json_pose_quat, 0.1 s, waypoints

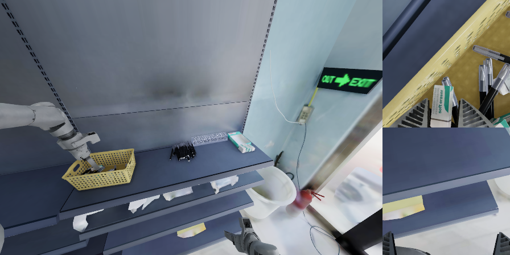R 331 -227 -267, 49 -1 -87, 1 -100 1, 119. L 538 597 50, 12 -4 -99, -59 -81 -4, 35. Base. Camera 59 27 593, 86 0 -50, 0 -100 0
{"right": {"position": [0.331, -0.227, -0.267], "rotation": [0.004, 0.967, 0.005, 0.254], "gripper": 0.119}, "left": {"position": [0.538, 0.597, 0.050], "rotation": [0.001, -0.949, 0.310, -0.063], "gripper": 0.035}, "base": [0.000, 0.000, 0.000]}

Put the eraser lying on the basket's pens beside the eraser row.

{"left": {"position": [0.540, 0.595, 0.048], "rotation": [0.002, -0.948, 0.312, -0.064], "gripper": 0.036}}
